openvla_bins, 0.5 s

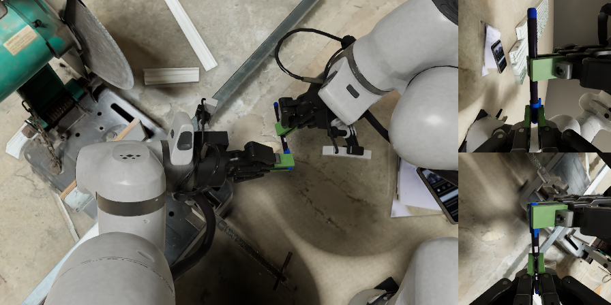R 100 -44 774, -49 37 79, -86 -5 -51, 7. L 98 17 756, 97 -3 25, 22 -39 -89, 12. Camera 1000, 0 -36 -93

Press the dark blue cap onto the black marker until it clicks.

128 129 128 128 128 128 0 128 128 128 128 128 128 106
